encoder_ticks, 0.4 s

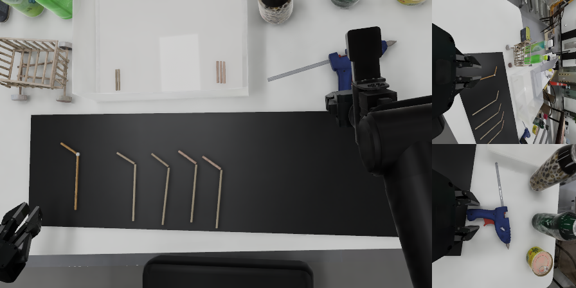R joints -59 -32 71 -43 -78 53 -7, 571 -328 24, 30 3 -95, 9 -100 0, 51. L joints -18 81 -70 -124 71 0 31, 362 268 104, 71 -21 -67, -28 -96 0, 21. Camera 444 -207 862, 5 16 -99, -1 -99 -16
1380,1689,2850,1555,1165,2648,1966,51,1845,2975,1248,634,2858,2046,2405,21

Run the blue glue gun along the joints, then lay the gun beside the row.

1378,1699,2854,1571,1171,2643,1974,52,1845,2975,1248,634,2858,2046,2405,21
